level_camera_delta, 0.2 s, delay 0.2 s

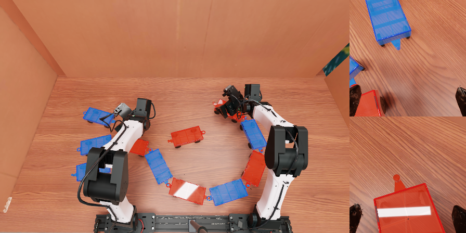R 240 819 521, -47 70 53, 75 1 66, 97. L -242 785 403, -56 71 43, 62 2 79, 97. Camera 890, -2 88 48, 100 2 0

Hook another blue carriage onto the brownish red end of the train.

R500494501501500500501 L444485524504479500501
